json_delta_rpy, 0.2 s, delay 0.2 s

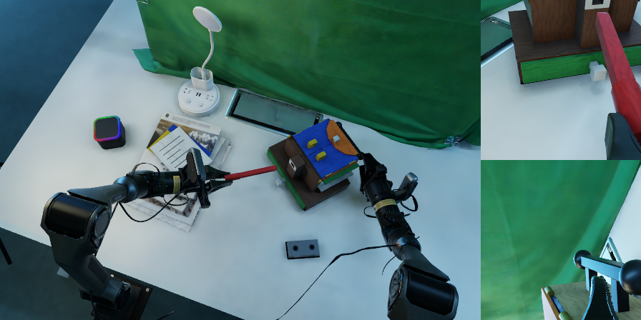R 546 -197 88, 85 46 -24, -20 -13 -97, 46. L 359 144 112, 52 -78 -36, -83 -56 2, 17. Camera 31 -19 1020, 39 15 -91, 35 -94 0

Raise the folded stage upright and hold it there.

{"right": {"position": {"x": 5.2, "y": 2.4, "z": -1.2}}, "left": {"grip": 0.00}}
